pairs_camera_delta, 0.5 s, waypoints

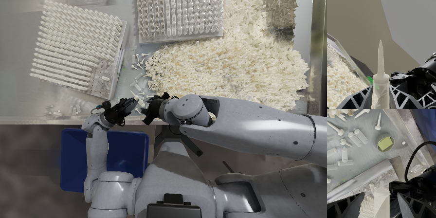R -80 -16 483, -65 -13 75, -55 76 -34, 35. L -106 -34 474, 84 -49 -26, 17 67 -72, 17. Camera 713, -7 5 -100

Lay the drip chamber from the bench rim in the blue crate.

R: position x=+59 y=+2 z=-46 rotation rx=+0.1 ry=-0.1 rz=+0.1 grip=+1 | L: position x=-1 y=+0 z=+0 rotation rx=-0.6 ry=+0.5 rz=+0.3 grip=-17
